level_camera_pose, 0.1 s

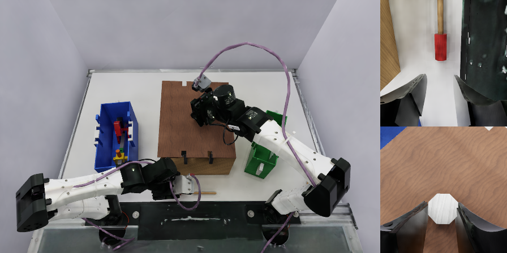R 26 677 469, -62 48 62, 70 -1 71, 32. L -80 875 241, 48 87 8, 0 9 -100, 37. Camera 944, 0 86 51, 100 0 0
R507669367438548562570499571032 L480719310548587508500509400037

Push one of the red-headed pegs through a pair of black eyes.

R507668367438547562571500571000 L481721310548587506500507400038
